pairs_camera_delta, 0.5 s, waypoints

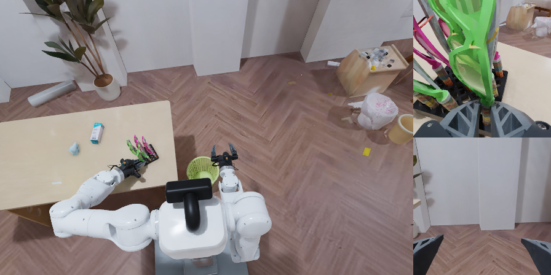R 91 49 1422, -13 -78 62, 99 -10 8, 85. L -364 141 1420, 57 -34 75, 75 58 -31, 10. Camera 1326, -2 -51 -86

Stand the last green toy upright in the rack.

L: position x=-3 y=-7 z=+6 rotation rx=-3.3 ry=+1.2 rz=-1.1 grip=-10
